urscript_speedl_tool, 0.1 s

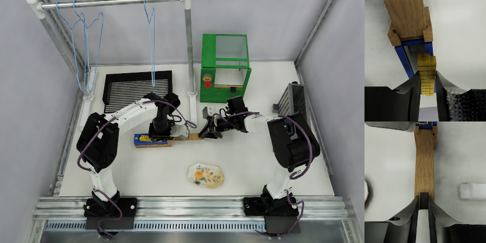R 46 909 462, -93 37 -4, -3 2 100, 12. L -152 911 446, 0 100 -5, -7 -5 -100, 22. Camera 980, -4 87 50, 100 4 0

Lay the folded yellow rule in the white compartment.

speedl(in_tool([0.000, 0.000, 0.000, 0.00, 0.00, 0.00]), a=5) # right
rq_move(255) # right
speedl(in_tool([0.000, 0.000, 0.000, 0.00, 0.00, 0.00]), a=5) # left
rq_move(255) # left
